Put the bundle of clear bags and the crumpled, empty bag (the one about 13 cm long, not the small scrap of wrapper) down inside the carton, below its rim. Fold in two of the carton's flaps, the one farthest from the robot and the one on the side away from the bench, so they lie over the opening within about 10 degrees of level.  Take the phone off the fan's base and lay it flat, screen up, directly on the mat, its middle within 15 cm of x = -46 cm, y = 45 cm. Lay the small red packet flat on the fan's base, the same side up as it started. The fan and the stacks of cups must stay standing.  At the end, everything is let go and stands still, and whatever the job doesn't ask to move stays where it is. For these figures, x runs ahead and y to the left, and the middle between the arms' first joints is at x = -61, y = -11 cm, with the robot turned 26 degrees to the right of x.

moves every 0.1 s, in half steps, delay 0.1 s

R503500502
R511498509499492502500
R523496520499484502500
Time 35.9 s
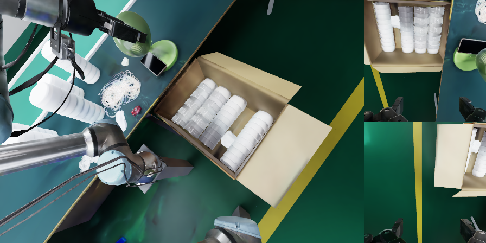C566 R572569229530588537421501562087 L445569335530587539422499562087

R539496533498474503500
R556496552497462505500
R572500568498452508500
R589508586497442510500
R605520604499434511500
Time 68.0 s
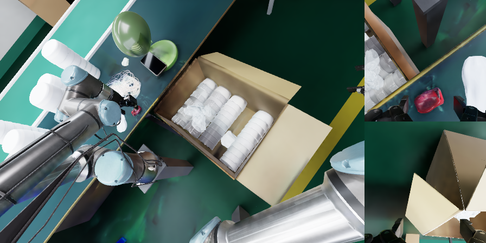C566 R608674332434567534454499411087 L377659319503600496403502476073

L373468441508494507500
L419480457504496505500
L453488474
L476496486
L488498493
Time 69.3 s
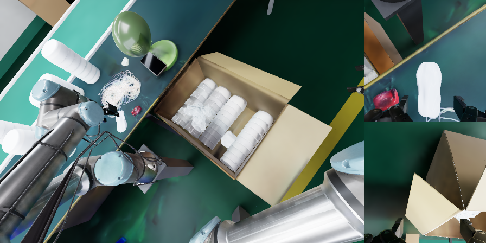C566 R608674332434567534454499411087 L358654311500600500404500473073

L502534501
L502538501
L502542501
L503546499
L501538498
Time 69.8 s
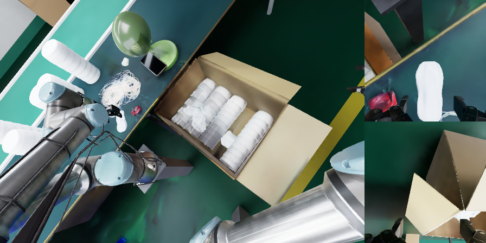C566 R608674332434567534454499411087 L358659311500600500404500473073

L501540498
L501542498
L501546498
L501538498
L501534498
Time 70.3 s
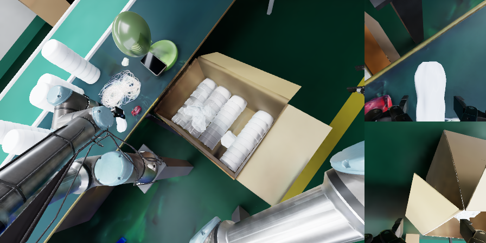C566 R608674332434567534454499411087 L358665311500600500404500473073

L501530498
L501524498
L501518498
L501512498500500500460
L501508498500500500460
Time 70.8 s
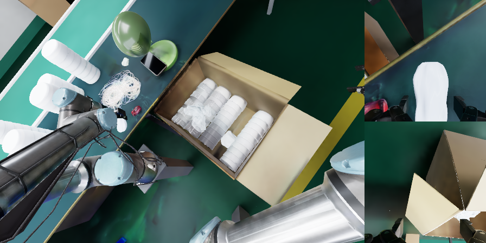C566 R608674332434567534454499411087 L358669311500600500404500473073

L501504498500500500460
hold
L501502498500500500460
L502500501500500500460
L500500500500500500460
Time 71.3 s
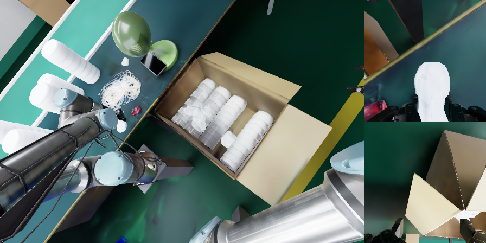C566 R608674332434567534454499411087 L358670311500600500404500473042

L500500500500500500460
L500484500500500500460
L500470500
L514448499498504499490
L530432500500510500490
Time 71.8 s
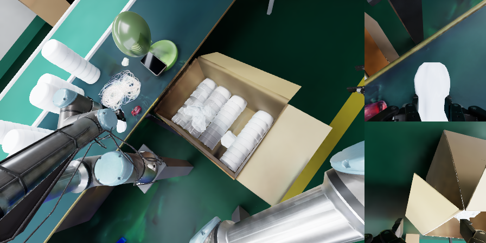C566 R608674332434567534454499411087 L358669310500600500404500473042

L561418497498520499490
L589408497496530500490
L610400495494538499490
L626396495491542500490
L625398494489542499490
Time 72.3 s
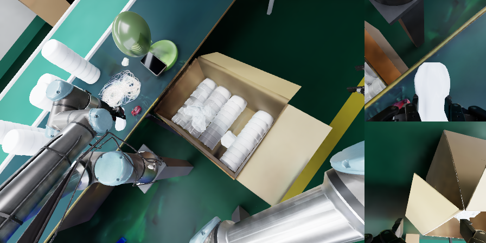C566 R608674332434567534454499411087 L368657310500600498401500484042

L622404495489540499490
L605416497488536500490
L591426498488530500490
L564446499491522500490
L541464500496514500490
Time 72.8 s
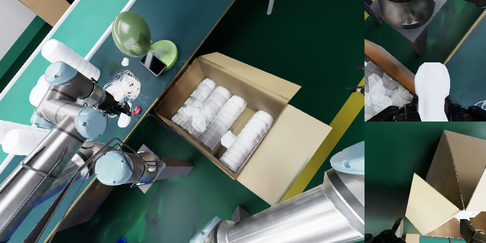C566 R608674332434567534454499411087 L385644310499600492400500504042

L523478499498508499490
L512488500
L506492501
L503496502
L502496501
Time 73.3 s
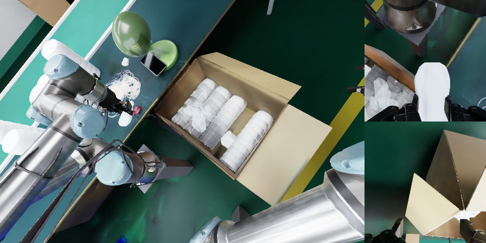C566 R608674332434567534454499411087 L389641309499600490400500509042

hold
hold
L502500505
L511502518500502500490
L525504537500506500490
L546508562500510500490
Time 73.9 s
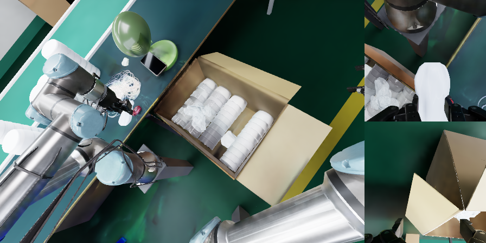C566 R608674332434567534454499411087 L389640310499600490400500509042

L569514589502514501490
L593524612503518499490
L619536631504522500490
L643554646504524500490
L667574653504528500490
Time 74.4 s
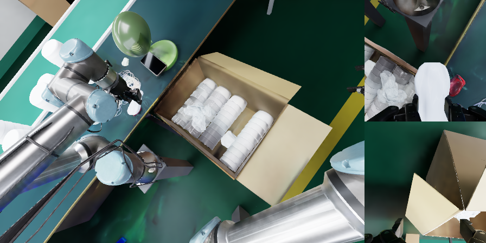C566 R608674332434567534454499411087 L401643324499600492401500516042

L688598655504530500490
L650584618503524499490
L662604611503524499490
L676626603504526497490
L701658600505530498490
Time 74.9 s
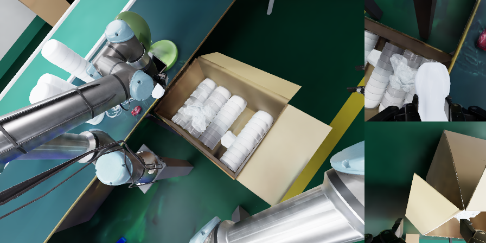C566 R608674332434567534454499411087 L425654345498600494405500530042

L661632576505524498490
L670656565505526498490
L674676549503526499490
L636644535503520499490
L645668524503522499490
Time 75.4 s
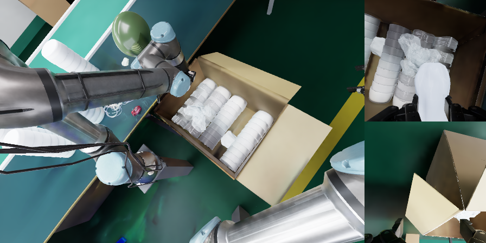C566 R608674332434567534454499411087 L452676357499600496409500542042

L645686510503524499490
L651708497504526497490
L616668494503520499490
L606672482503520499490
L594670475503518499490
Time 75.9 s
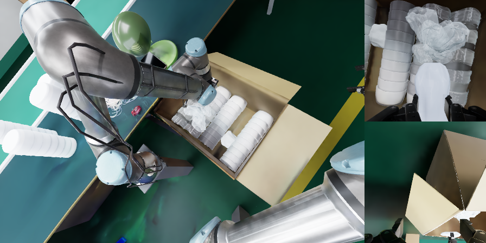C566 R608674332434567534454499411087 L474702359499600498415500553042

L587670466503518499490
L575662464503518499490
L559640464503516499490
L539606471503512499490
L523570479500508500490
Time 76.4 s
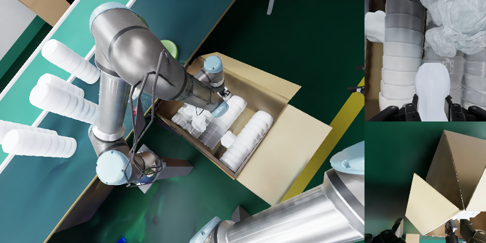C566 R608674332434567534454499411087 L487726354500600500420500560042

L511542488
L504524493
L500512496
L499508497
L498506499
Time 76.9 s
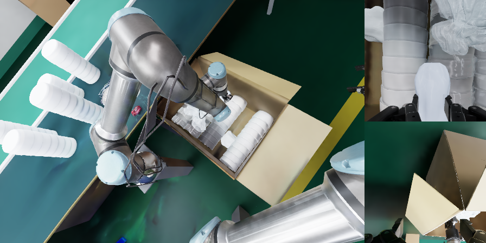C566 R608674332434567534454499411087 L489732352500600500422500562042

L498504499
hold
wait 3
L498512499
L498524499
L500528500
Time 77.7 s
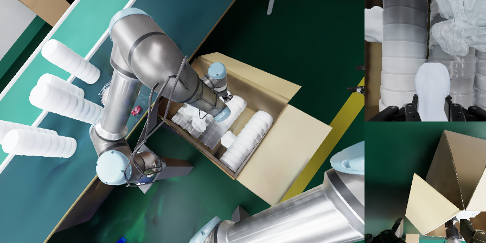C566 R608674332434567534454499411087 L489733352500600499422500563042

L500536500
L502540501
L500538500
L500534500
L500530500
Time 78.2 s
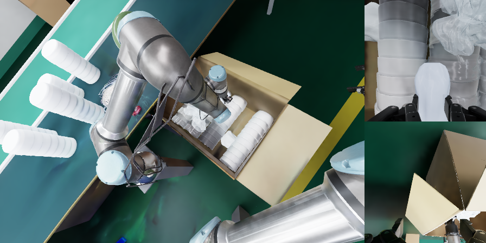C566 R608674332434567534454499411087 L489738352500600499422500563041

L500522500501500498529
L502514501501500498529
L502508501500500500529
L502504501500500500529
L502502501500500500528
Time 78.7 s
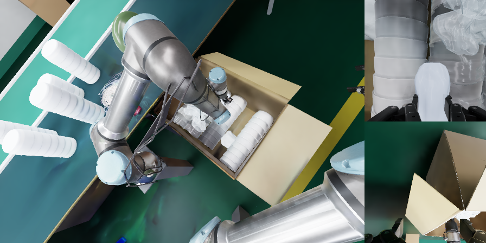C566 R608674332434567534454499411087 L489741352500600500422500563042

L500500500500500500513
hold
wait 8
L500484500
L502466501
L496438503503496499500
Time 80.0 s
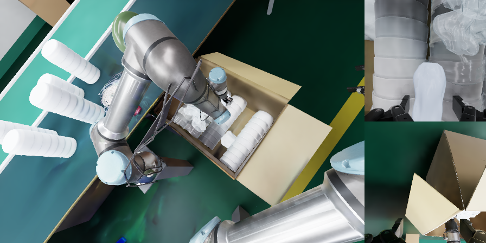C566 R608674332434567534454499411087 L489741352500600500422500563070

L491416504503492499500
L471390507506476497518
L453372510510464494518
L438358513514452492518
L427350516517444491518
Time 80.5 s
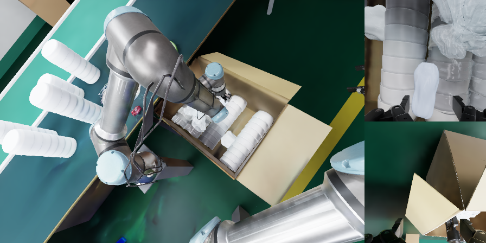C566 R608674332434567534454499411087 L486728353501600502417500556074

L421344518517440491510
L419342519518438492500
L417340518517438494500
L415340517519436495500
L413340516518436496500
